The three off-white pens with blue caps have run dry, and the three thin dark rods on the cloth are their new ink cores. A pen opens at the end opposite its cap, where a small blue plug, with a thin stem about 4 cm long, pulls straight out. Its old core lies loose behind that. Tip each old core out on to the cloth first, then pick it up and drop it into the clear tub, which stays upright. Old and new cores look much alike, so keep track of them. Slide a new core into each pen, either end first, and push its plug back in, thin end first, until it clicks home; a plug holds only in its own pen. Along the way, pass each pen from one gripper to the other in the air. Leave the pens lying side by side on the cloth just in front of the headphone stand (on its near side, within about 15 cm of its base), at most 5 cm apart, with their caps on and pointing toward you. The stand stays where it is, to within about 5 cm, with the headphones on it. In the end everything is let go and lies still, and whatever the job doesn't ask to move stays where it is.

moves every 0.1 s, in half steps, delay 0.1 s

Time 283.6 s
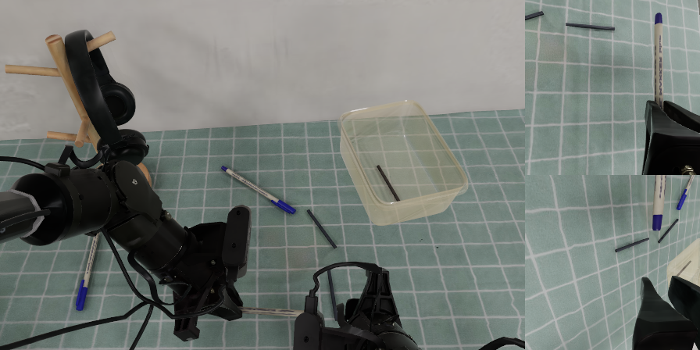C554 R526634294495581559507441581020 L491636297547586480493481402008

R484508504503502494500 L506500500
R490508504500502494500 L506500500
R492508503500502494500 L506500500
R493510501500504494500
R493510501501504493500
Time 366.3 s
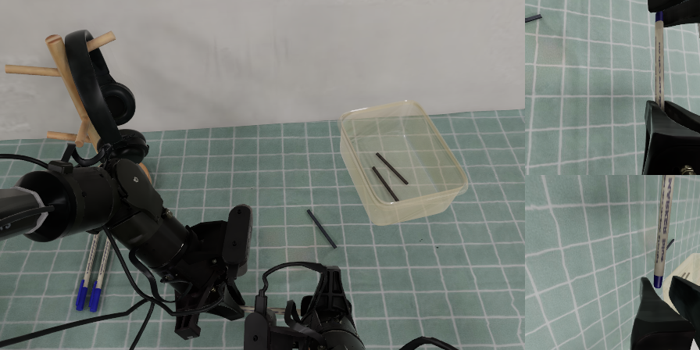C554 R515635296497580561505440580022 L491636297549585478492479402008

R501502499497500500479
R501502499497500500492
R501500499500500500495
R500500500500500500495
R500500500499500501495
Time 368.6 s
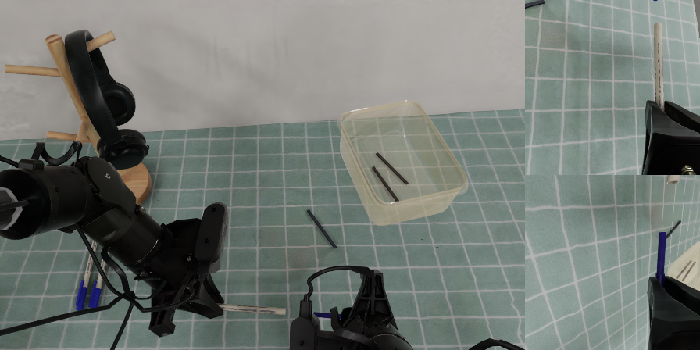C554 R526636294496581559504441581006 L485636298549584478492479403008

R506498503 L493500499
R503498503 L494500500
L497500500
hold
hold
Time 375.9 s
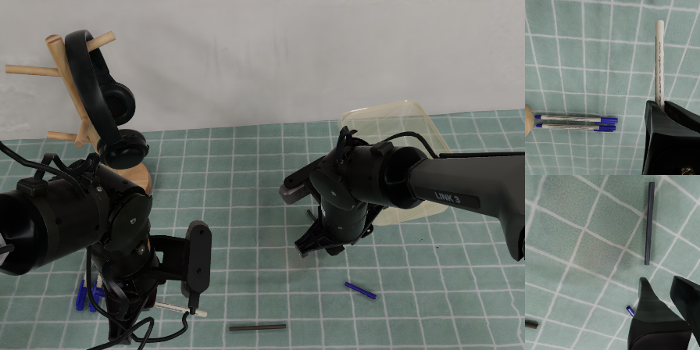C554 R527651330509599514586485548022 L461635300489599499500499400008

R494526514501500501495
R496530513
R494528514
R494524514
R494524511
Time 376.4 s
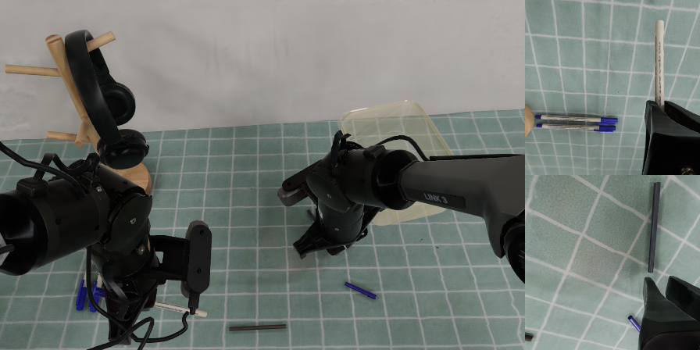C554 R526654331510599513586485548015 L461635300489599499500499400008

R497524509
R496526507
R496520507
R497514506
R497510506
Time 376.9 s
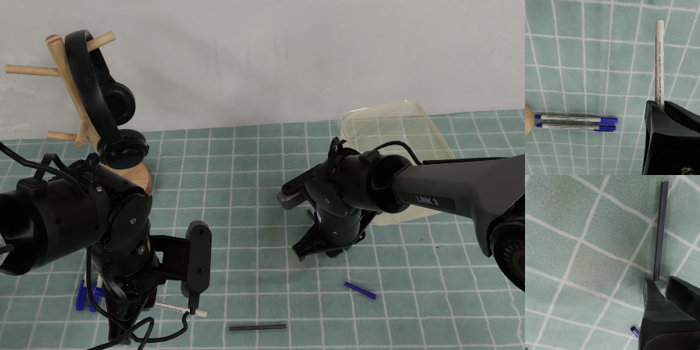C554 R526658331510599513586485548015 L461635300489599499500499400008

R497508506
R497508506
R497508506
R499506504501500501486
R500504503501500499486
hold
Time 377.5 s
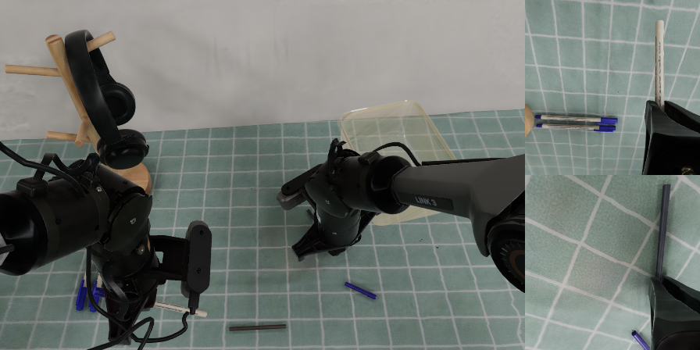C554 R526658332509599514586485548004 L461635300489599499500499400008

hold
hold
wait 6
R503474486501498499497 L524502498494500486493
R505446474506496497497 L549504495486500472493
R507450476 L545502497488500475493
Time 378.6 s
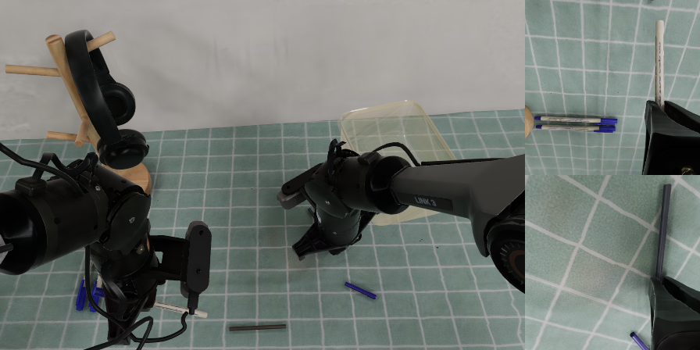C554 R526658332510598515586484548004 L462635300492600498499498400008

R511452460506494491497 L550502501490500473493
R519458440505492483497 L550504501490500473493
R527458426505490477497 L555506501488500472493
R527456421507488476497 L558506501488500469493
R529454422510486476497 L562506502487500468494
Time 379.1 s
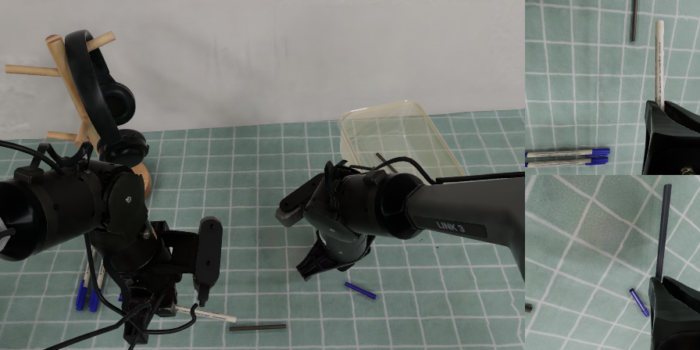C554 R528650322517596520581475553004 L471636298510599490498490401008

R529456428511486477497 L559504502488500469494
R529456428514482477497 L564504504488498466493
R530454426515480479497 L566504501488498463493
R528460440514482483497 L558504504491498469493
R528460440515480484497 L565504502493498465493
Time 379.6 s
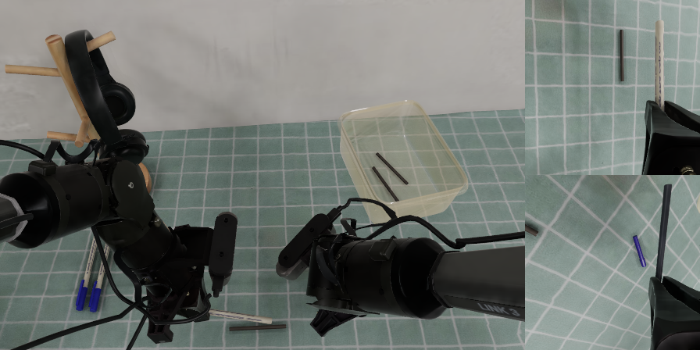C554 R532642306527591531568459561004 L481636297531593481494482402008

R528462440517476483497 L569504503493498462494
R526468453514482486497 L557504505494498469493
R524470459514482489497 L534504505496496482493
R522472466514482491497 L516504504499496493494
R522472466514482491497 L509506503
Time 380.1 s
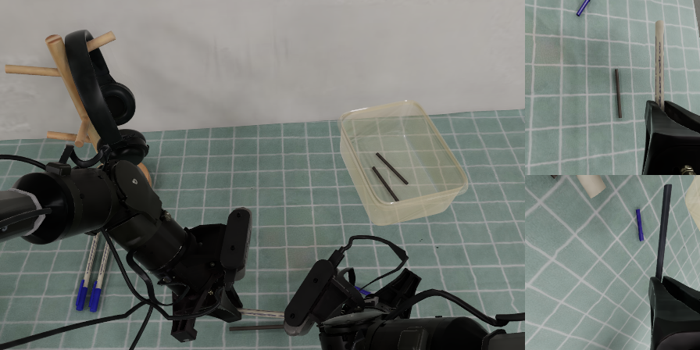C554 R534637295528585544554448566004 L491636297548585478490481402008

R521476473510486493497 L506506503
R511482480508490494497 L504506501
R504486487507492496497 L504506501
R498488490506492497497 L504506501
R500490492506494497497 L503504500
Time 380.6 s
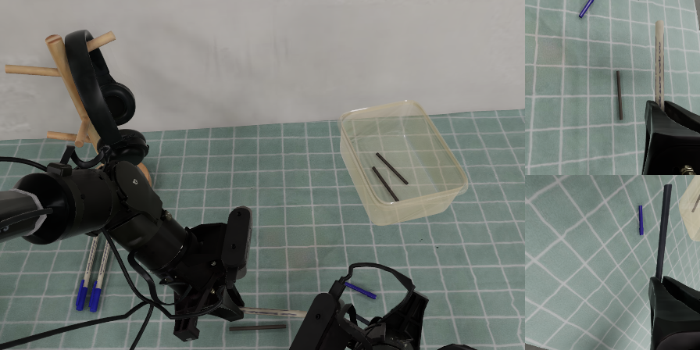C554 R534635289525582551545443569004 L491637297548585479492480402008

R500490492506494497497
R500490492506494497497
R503492494506496497497
R508492497
R513494501
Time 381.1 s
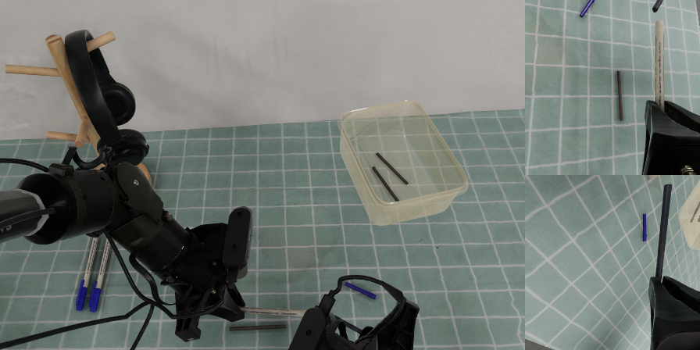C554 R532635287522581554542442570004 L491637297549585479492480402008

R516494501503502494497
R516494501
R516494501
R513496501
R508498500
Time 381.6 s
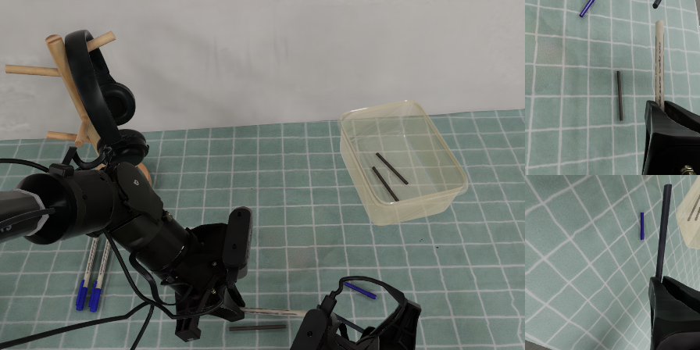C554 R533634287523580555541441569004 L491637297549585479492480402008

R503498500
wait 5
R496502499
R490504496500498500497
R486504494
R484506496500496500497
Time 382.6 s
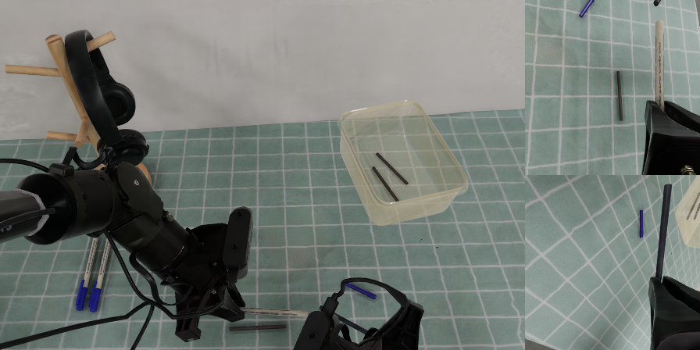C554 R533634287523580556540440569004 L492637297549585479492480402008

R486506497
R490506499
R492504500
R492504500
R492504500
R493504501
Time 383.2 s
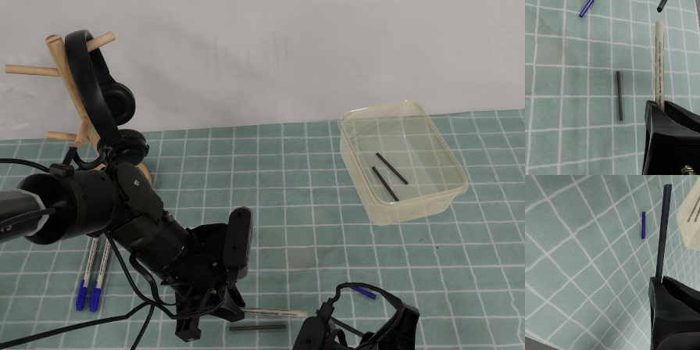C554 R532634286523580556539440570004 L492637297549585479492480402008

R493504501
R496502501
hold
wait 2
R493502499
R490502499
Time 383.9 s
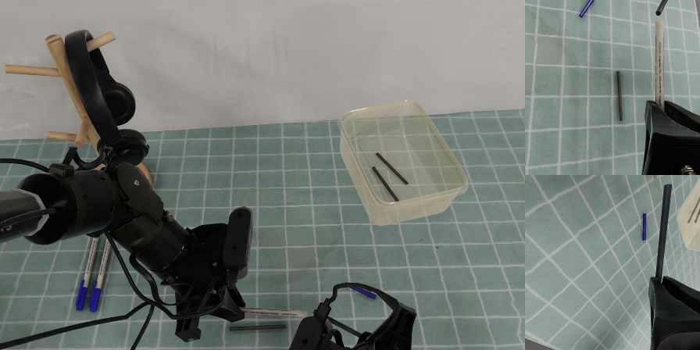C554 R531635286523580556539440570004 L492637297549585479492480402008

R490502499
R493502499
R493502499
R493500499499498501497
R491500497
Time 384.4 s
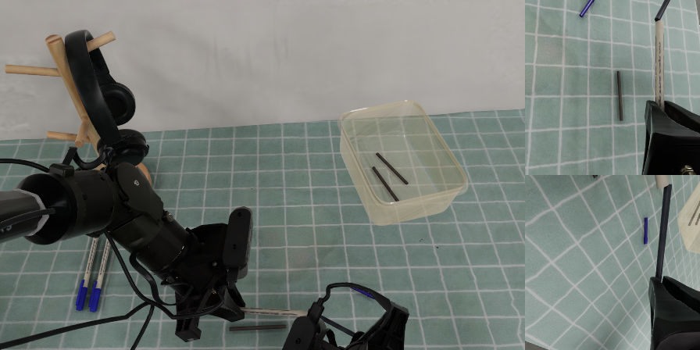C554 R530635287523580556539440570004 L492637297549585479492480402008

R489500497
R490500496
R489498494
R490498493
R490498490499496501497
R490498490499494501497
R490498490499494501497
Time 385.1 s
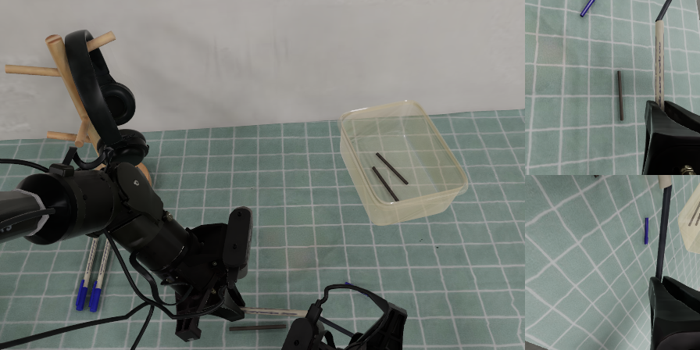C554 R529635286523579556539440570004 L491637297548585479492480402008

R491498492
R493498493
R493496493499500501497
R493496493497502500497
R497496503497490500497
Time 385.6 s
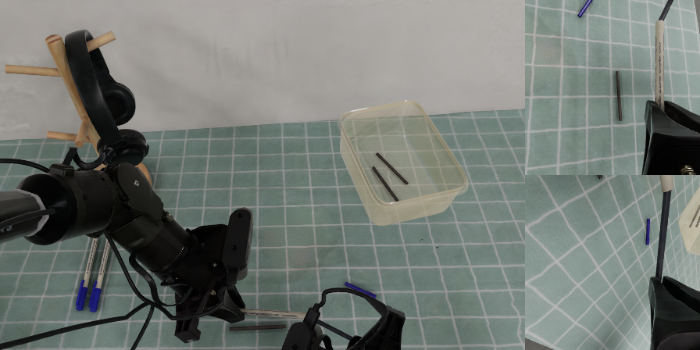C554 R529635286522579556538440570004 L491637297549585478492480402008

R502496516499476501497
R505498524500464500497 L499500504
R506498528500460500497 L499500504
R502500521500472500497
R500500520499474501497
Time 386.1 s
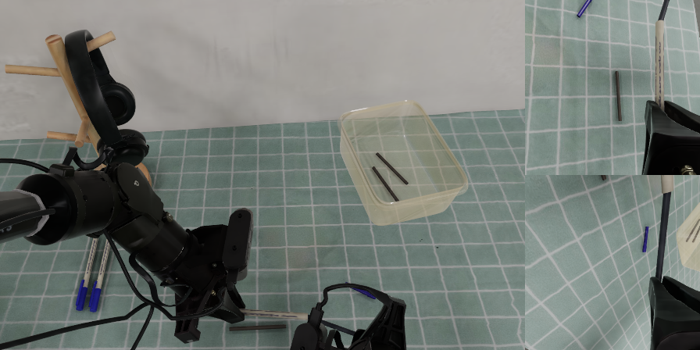C554 R530635288514580559526440576004 L491637297549585478491480402008

R500500520500474503497
R499500518500472503497
R497498520500474500497
R496498518500476500497
R496498518500476500497
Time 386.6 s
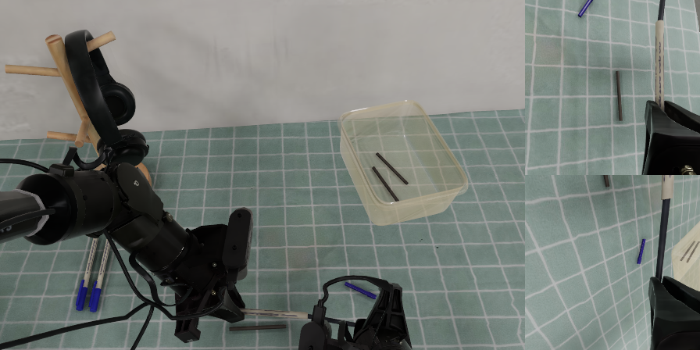C554 R530635292503580560513440579004 L491637297549585478492480402008

R499500516500480500497
R502500510500488500497
R504500504
R507500501
R508500500
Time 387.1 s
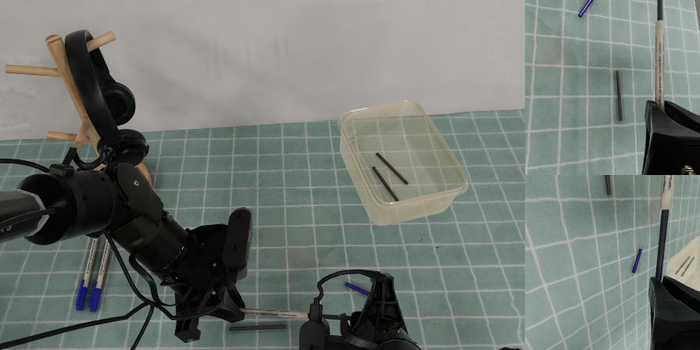C554 R529635294497580560505440580004 L491637297549585479492480402008

R508500500
R507500501
R504500501
hold
hold
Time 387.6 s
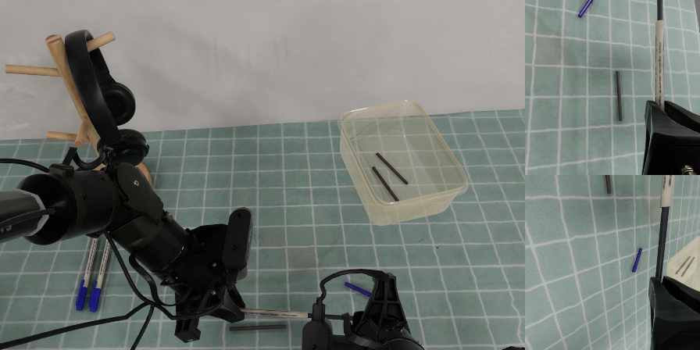C554 R529635294496580560505440580004 L491637297549585478492480402008

R483500503
R463500503
R463500503
R463500503
R465502502
R465502502
R476502502
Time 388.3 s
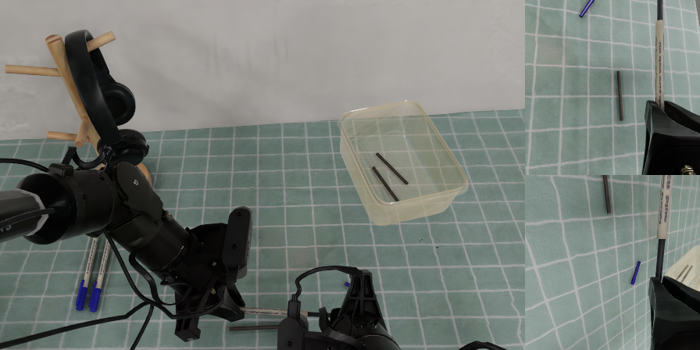C554 R522635294495580560505440580004 L491637297549585479492480402008

R480502500
R483502500
R480502500
R480502500
R480502500
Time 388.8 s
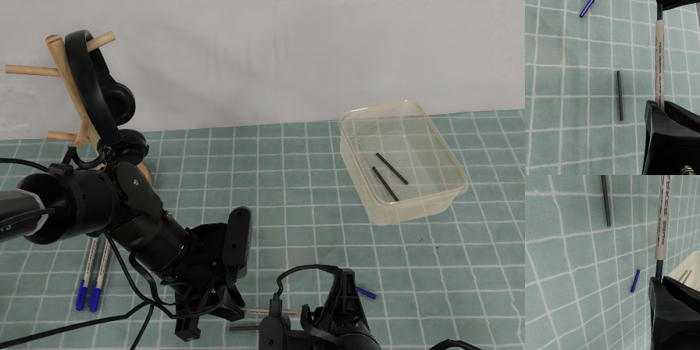C554 R518635295495580560505440580004 L491637297549585479492480402008

R480502500
R487502499
R493502499
hold
R497502500500502500517
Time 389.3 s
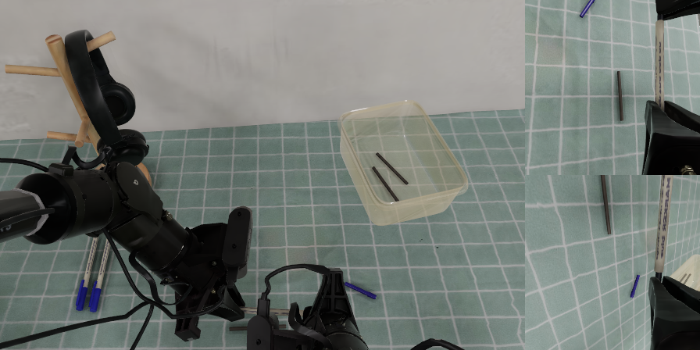C554 R516635295495580560504440580004 L491637297549585479492480402008

R499502499500504500517
R499502499500502500512
hold
hold
hold
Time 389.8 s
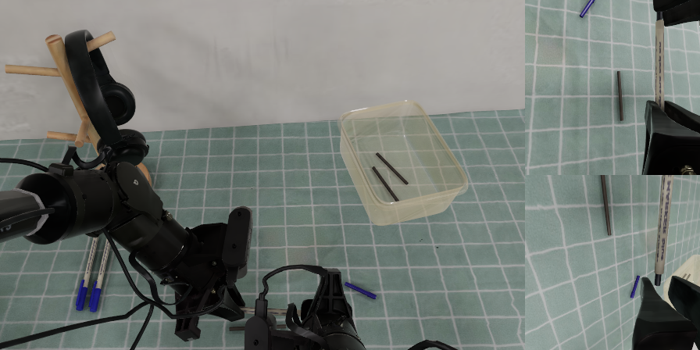C554 R515635295496580560505440580020 L491637297549585479492480402008

hold
hold
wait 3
R531498505494506497500
R560496511490514496500
R555496509490510496500
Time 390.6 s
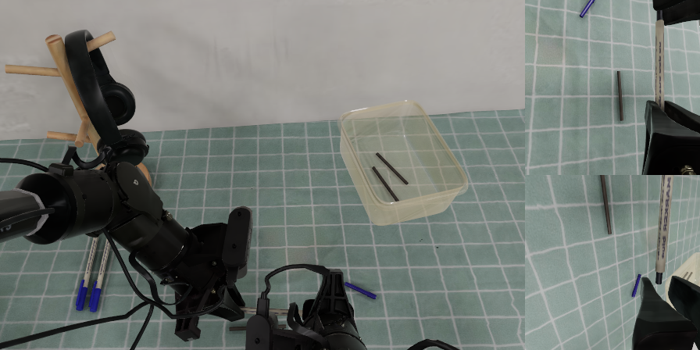C554 R517635295497581559507441581020 L491637297549585479492480402008

R553492518483516500500
R551490528473522505500
R551502533465526507500
R543514533462524510500
R533528532462520513500
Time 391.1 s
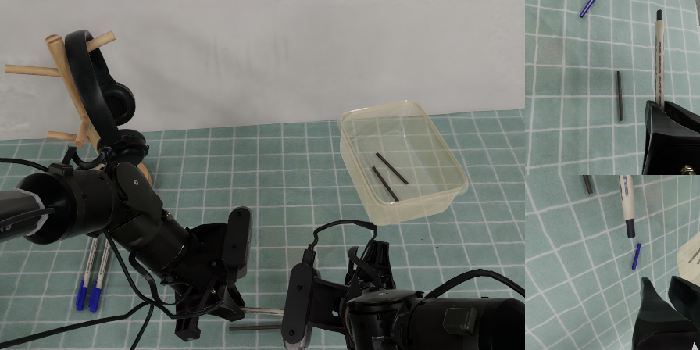C554 R530635301508589544522455586020 L491637297549585479492480402008

R526538531461518515500
R523548528462516516500
R519548524468514519500
R514540522475512517500
R509532520482508516500
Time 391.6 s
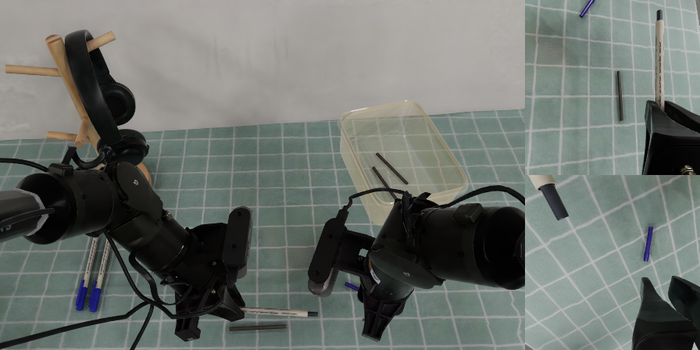C554 R537643306506598517540482590020 L491637297549585479492480402008

R506526520489506514500
R503520520493504513500
R502516518496504513500
R502514518497504511500
R502514518497502509500
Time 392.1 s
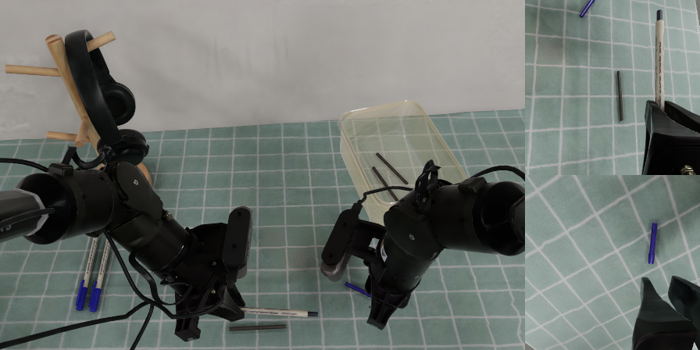C554 R539647308500600507546494589020 L491637297549585479492480402008

R502514518497502509500
R502512518497502509500
R502506516501502507500
R499502513
R497500511
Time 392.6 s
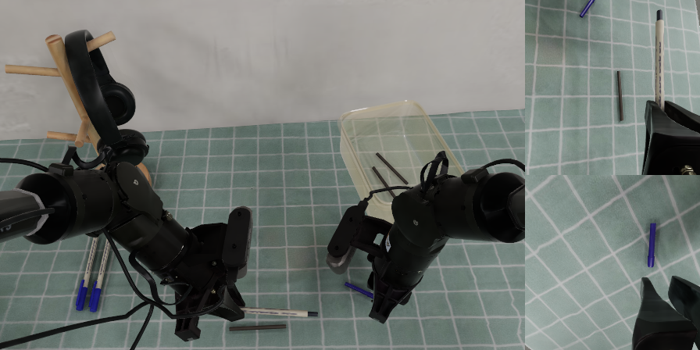C554 R540650309496600502549500587020 L491637297549585479492480402008

R499500510
R499500510
R499500510
R499500507
hold
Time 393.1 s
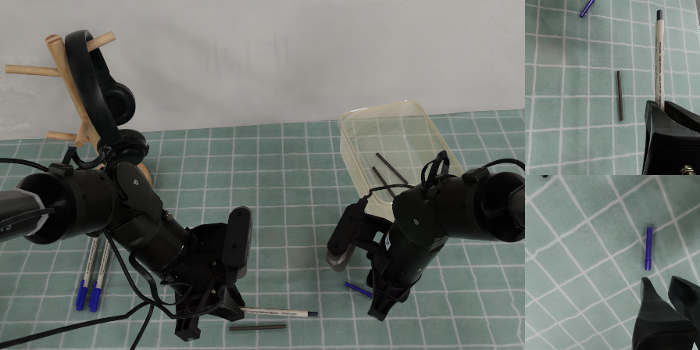C554 R540650310495600504549499587020 L491637297549585479492480402008

hold
hold
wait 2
R499514499
R499526499
R497530497499500499500
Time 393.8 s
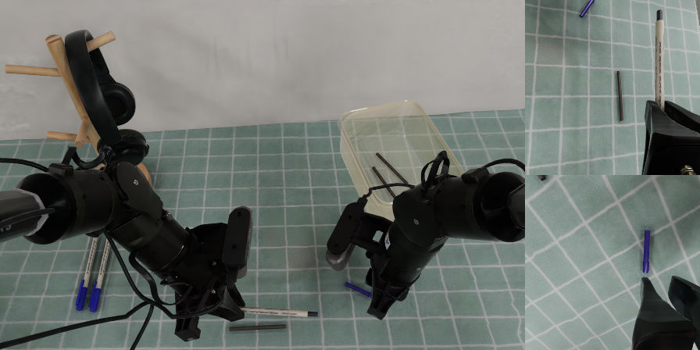C554 R539651311495600505549498587020 L491637297549585479492480402008

R496528496
R496522496
R494520497
R494518497
R494518497
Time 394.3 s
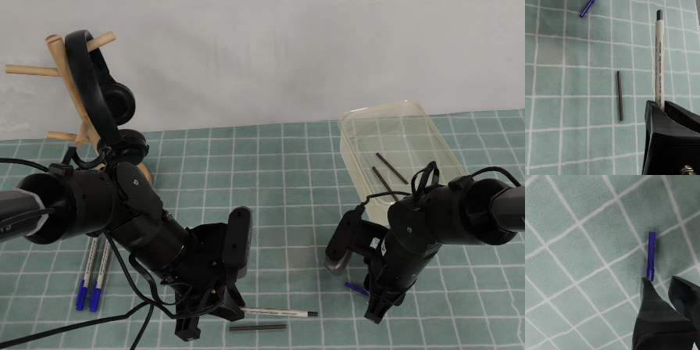C554 R540656311495600504549499587020 L491637297549585479492480402008

R496518496
R496512496
R496508496
R497504494
R497502494
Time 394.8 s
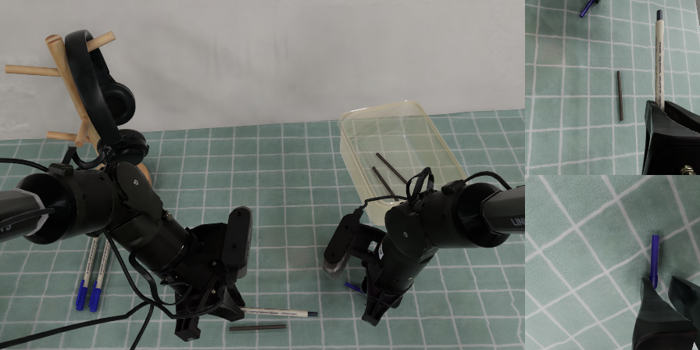C554 R539658312495600505549498587020 L491637297549585479492480402008

R497502494
R497502494
R499502496499498499480
R500502497499498499480
R500500497500498500493
R500500497499498499495
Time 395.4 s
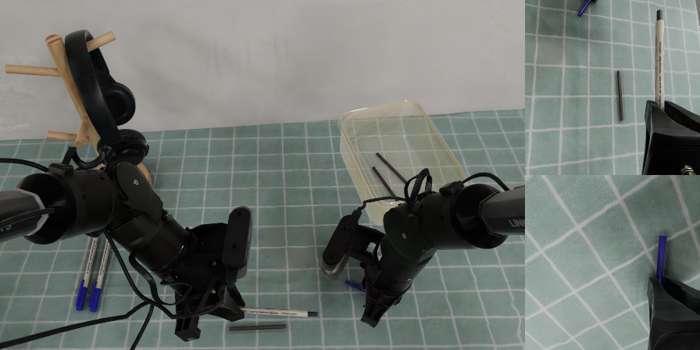C554 R539658311495600504549499587006 L491637297549585479492480402008

R501500499499498499495
R501500499499500499495
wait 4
R499472493504502501495
R497444489508504500495
R495432473511508489495
R495434465511510477495
R498442456515512470495
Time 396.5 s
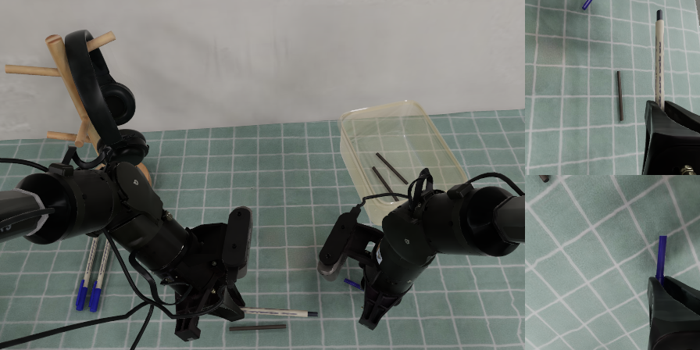C554 R537653309496600507549495587006 L491637297549585479492480402008

R501444456521512467495
R501444462529510470495
R502446466535508473495
R502450469539504477495
R503452472542502480495
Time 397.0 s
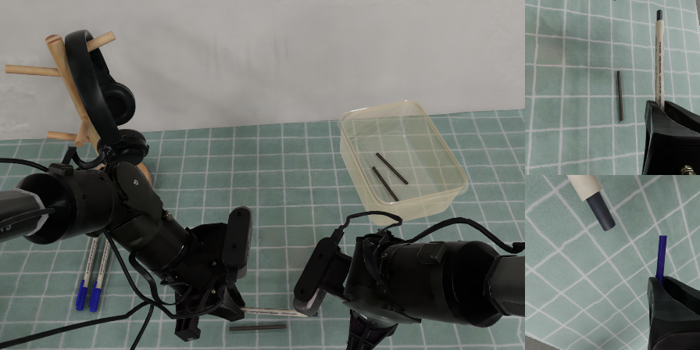C554 R535643299518596521550473582007 L491637297549585479492480402008

R503454475544498484495
R500454477544496490495
R494466486534496494495
R490476496524498498495
R489484500516498501495
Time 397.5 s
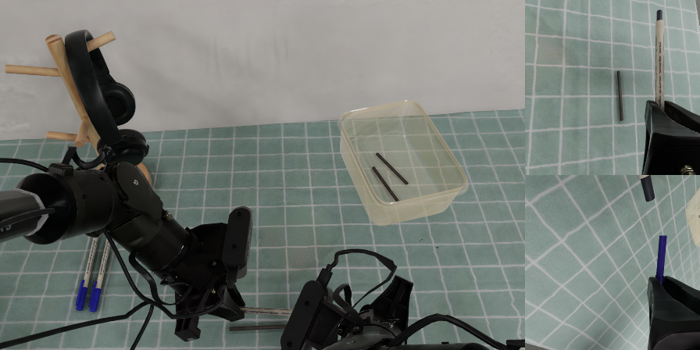C554 R533636292526584547542446573007 L491637297549585479492480402008

R490490502511498500495
R489492500508498500495
R489494500508498500495
R487492502510498501495
R490492504507500501495
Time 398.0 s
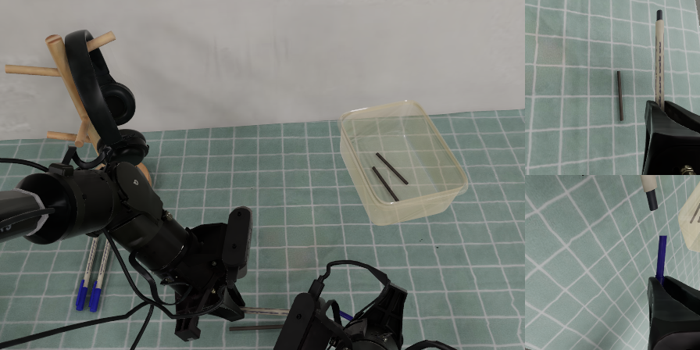C554 R531635291525581552540442571007 L491637297549585479492480402008

R494492506
R499492507
R499492507
R499492507
R500494506
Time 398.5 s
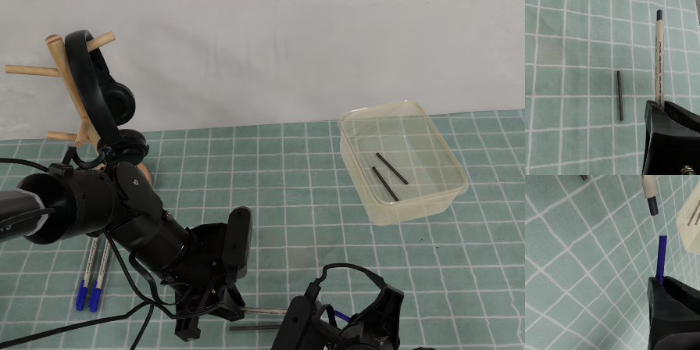C554 R530635291525580554540441570007 L491637297549585479492480402008

R500496506
hold
hold
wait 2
R494500500
R489502500
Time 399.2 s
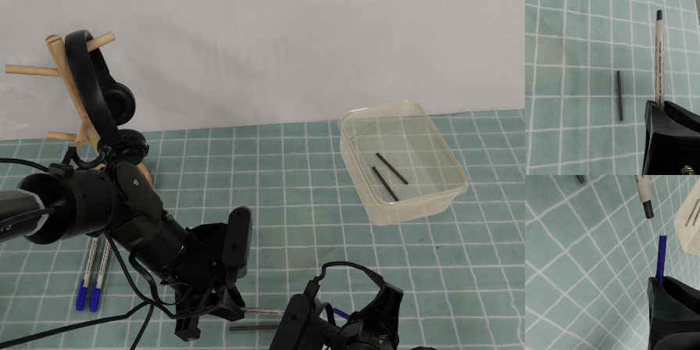C554 R529634291525580555540440569007 L491637297549585479492480402008

R490502499501498501495
R489506497
R487506496
R487506496
R493504496
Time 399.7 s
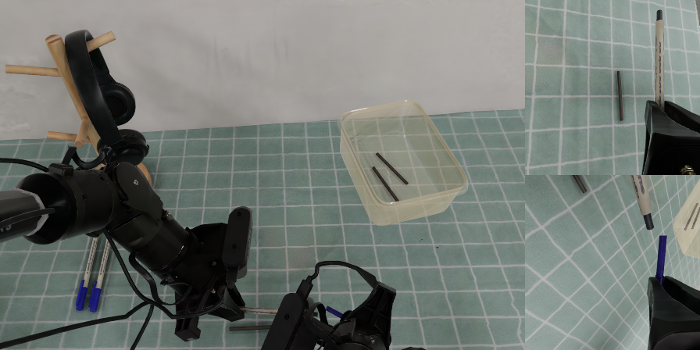C554 R527634292524580555541440569007 L491637297549585479492480402008

R497504497
R500504497
R500504497
R500504497
R500504497
hold
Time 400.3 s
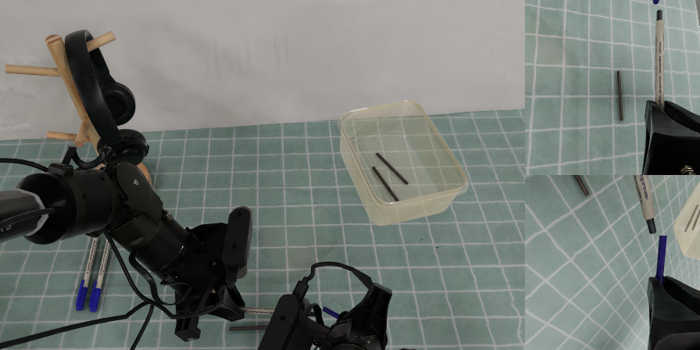C554 R526635291524580556540440569007 L491637297549585479492480402008

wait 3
R494502497499498501495
R490502496
R486502497
R482502499500496503495
R482502499
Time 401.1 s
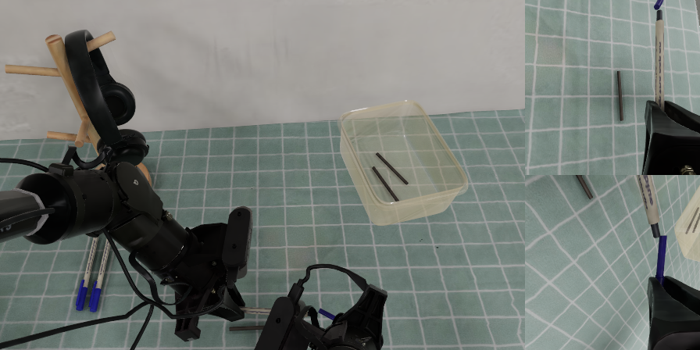C554 R525635291523580556540440569007 L491637297549585479492480402008

R482502499
R486502500
R490500502
R492500500499498501495
R492500500
